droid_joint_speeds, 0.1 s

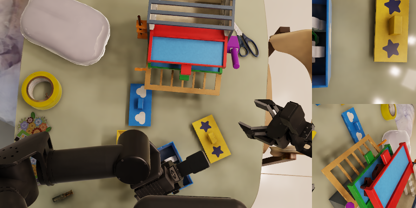R joints 0 -78 36 -122 -50 11 13, 367 -195 202, 45 68 -57, 83 -56 -1, 68. L joints -36 31 -81 -118 88 65 54, 205 -10 75, 15 -28 -95, -88 -48 0, 16. Camera 163 45 1168, 22 1 -97, 5 -100 0

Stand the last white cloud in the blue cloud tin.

[0.00, 0.00, 0.00, 0.00, 0.00, 0.00, 0.00, 0.36, 0.01, 0.00, -0.03, 0.03, -0.08, -0.03, -0.06, 1.00]
